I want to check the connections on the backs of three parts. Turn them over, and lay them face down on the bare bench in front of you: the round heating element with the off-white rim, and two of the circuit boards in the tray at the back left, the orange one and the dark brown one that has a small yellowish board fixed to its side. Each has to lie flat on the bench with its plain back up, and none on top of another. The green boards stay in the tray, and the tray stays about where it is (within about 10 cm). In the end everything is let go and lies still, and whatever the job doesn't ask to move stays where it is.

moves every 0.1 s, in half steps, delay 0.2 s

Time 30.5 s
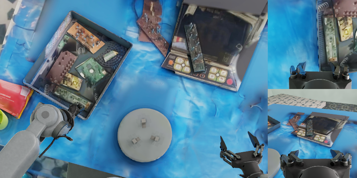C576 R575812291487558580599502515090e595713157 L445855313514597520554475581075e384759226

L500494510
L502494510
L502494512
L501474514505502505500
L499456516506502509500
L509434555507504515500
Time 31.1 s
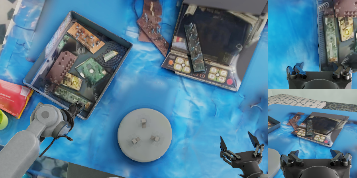C576 R575812291487558580599502515090e595713157 L444855313513597520554476581083e384759227

L514424589508506517500
L524436605511506514500
L519462592509504512500
L519480582504504511500
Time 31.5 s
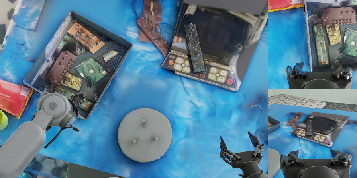C576 R575812291487558580599502515090e595713157 L445844322503598522559481578083e387761234

L510484559506502507500
L509488562506502507500
L510494569504502511500
L516490589506502511500
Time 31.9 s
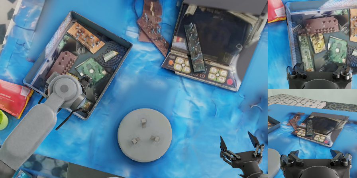C576 R575812291487558580599502515090e595713157 L448841334497597524563483576083e393763246

L510494559504502507500e520494555
L508498558504502509500e520490555
L510502569504502511500
L517500584506502511500
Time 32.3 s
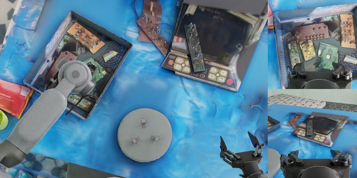C576 R575812291487558580599502515090e595713157 L450841346490596525565487575083e400764257

L508500558504502507500
L505504556504502509500
L508510570504502511500
L517510582504504511500
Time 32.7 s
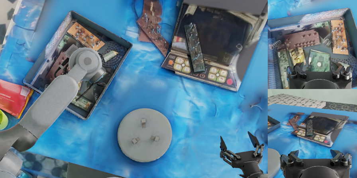C576 R575812291487558580599502515090e595713157 L452842358484595527568491573083e407763267

L506506558504502507500
L505514552504502509500
L505520556504502511500
L512516557504502511500
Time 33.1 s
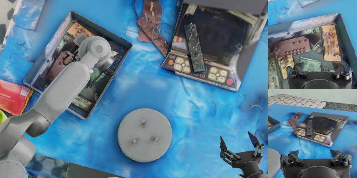C576 R575812291487558580599502515090e595713157 L454845368479593529570494571083e415761276

L501510545504502509500
L501512535504502507500e523478534
L500514531503500505500e521478532
L500510529503500505500
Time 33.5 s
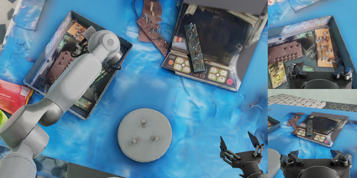C576 R575812291487558580599502515090e595713157 L456850377472591531572498570083e425757283

L501506524503500504500
L503504522505502503500
L502502520
L502504518
